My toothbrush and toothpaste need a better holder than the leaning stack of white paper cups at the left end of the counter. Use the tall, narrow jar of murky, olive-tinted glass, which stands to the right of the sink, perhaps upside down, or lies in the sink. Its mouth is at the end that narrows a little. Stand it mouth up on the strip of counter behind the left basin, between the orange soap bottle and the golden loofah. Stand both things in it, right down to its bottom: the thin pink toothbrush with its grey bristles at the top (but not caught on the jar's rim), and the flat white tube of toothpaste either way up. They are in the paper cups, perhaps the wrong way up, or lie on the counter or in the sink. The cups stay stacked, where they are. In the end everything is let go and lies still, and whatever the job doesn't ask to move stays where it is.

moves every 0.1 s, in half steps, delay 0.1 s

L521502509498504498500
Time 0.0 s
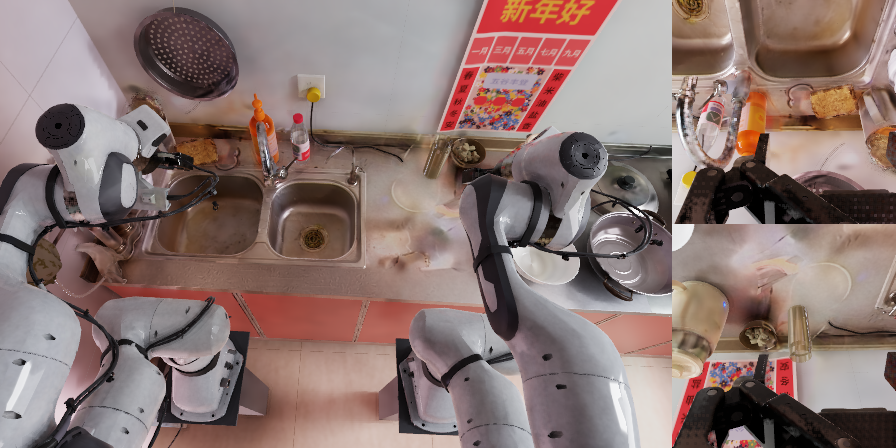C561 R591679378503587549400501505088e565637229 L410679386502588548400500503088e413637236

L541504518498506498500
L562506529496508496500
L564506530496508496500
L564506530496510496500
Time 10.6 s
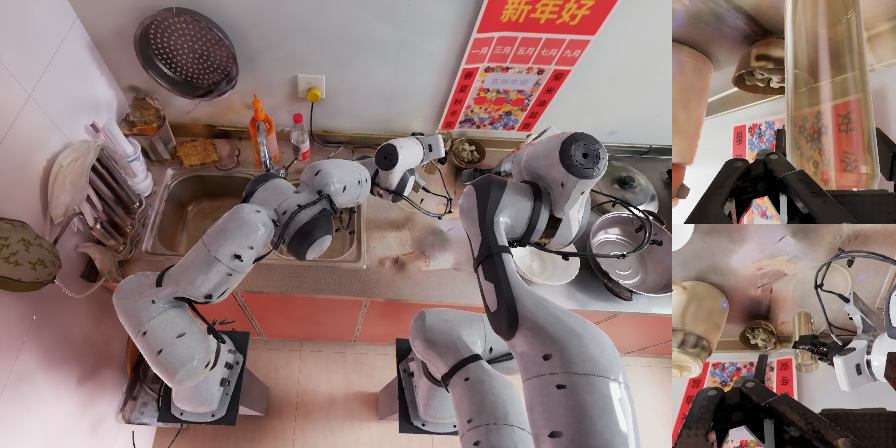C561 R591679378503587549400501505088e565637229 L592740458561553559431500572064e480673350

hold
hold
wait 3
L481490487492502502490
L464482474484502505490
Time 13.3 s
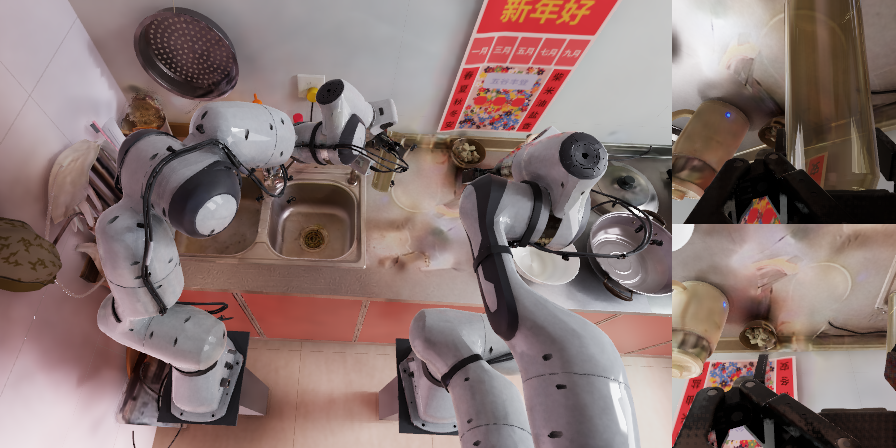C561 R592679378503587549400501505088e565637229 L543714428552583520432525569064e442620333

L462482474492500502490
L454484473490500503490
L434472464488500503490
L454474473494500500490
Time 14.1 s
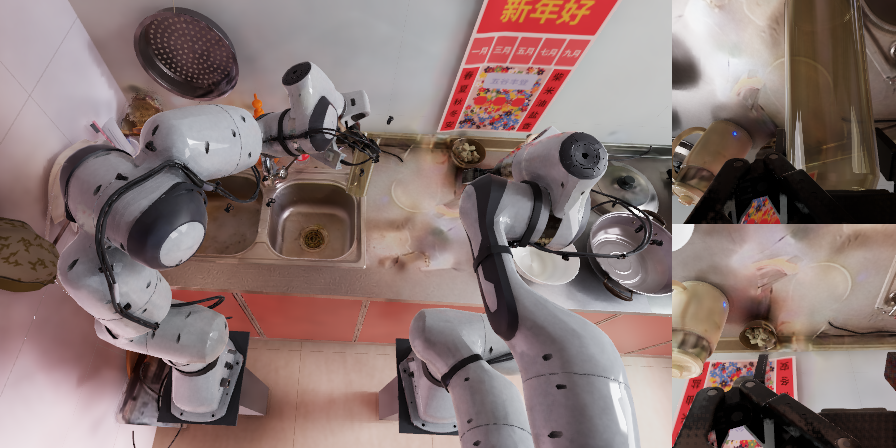C561 R592679378503587549400501505088e565637229 L524705418548587511432530567064e433612317

L461484476494498500490
L451486477494498500490
L432472470494498500490
L454478475
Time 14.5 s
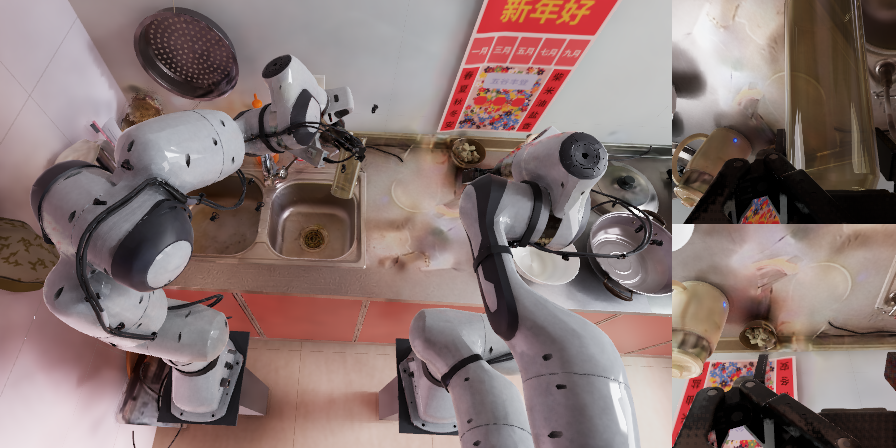C561 R592679378503587549400501505088e565637229 L514700413548587509431531565064e430610308

L461486478496500500490
L449486481494500500490
L430474474494498500490
L455480477
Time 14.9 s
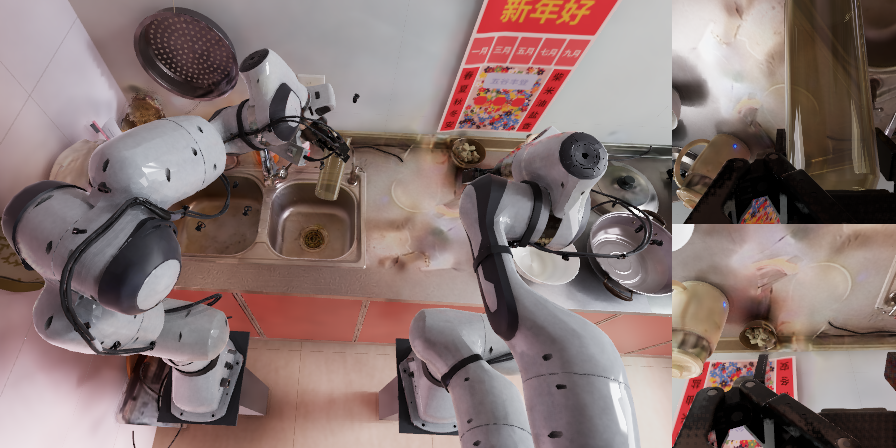C561 R592679378503587549400501505088e565637229 L503696409547588506431532564064e428609299

L461488478
L447488483
L429476478
L455482481498498498490
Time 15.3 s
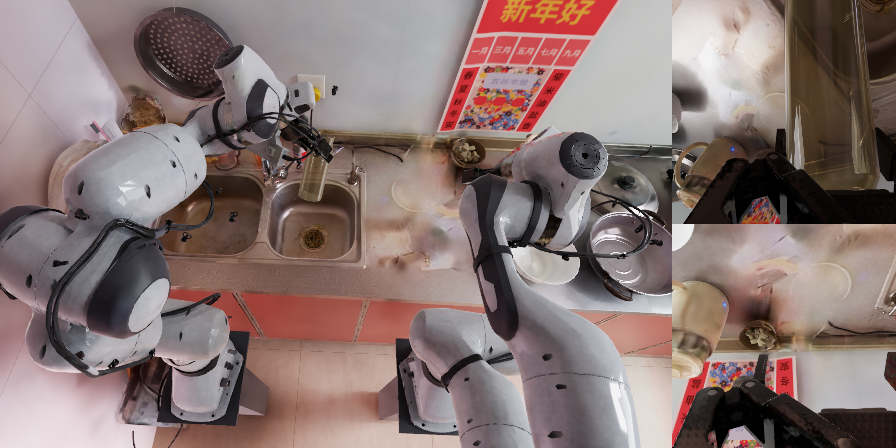C561 R592679378503587549400501505088e565637229 L492692406547588506430532564064e425609292

L459490484
L445490487
L425482482500498498490
L453486483
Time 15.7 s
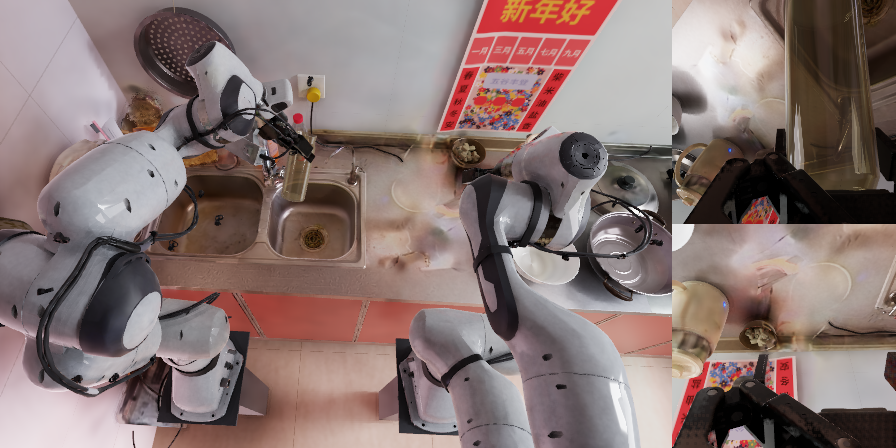C561 R592679378503587549400501505088e565637229 L481689404547588507430533563064e423610285

L457496488502498498490
L444498495504496498490
L422492494504496498490
L453494489
